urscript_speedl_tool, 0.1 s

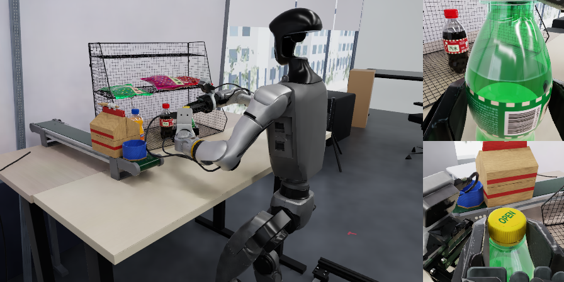R -84 257 1113, -85 18 -50, -51 0 86, 29. L -85 321 1113, -1 -1 100, 100 0 1, 58. Camera 443, 0 32 95, 100 -1 0

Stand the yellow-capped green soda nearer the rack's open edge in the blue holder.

speedl(in_tool([0.000, 0.000, 0.000, 0.00, 0.00, 0.00]), a=5) # right
rq_move(255) # right
speedl(in_tool([-0.001, -0.003, 0.002, 0.00, 0.00, 0.00]), a=5) # left
rq_move(201) # left
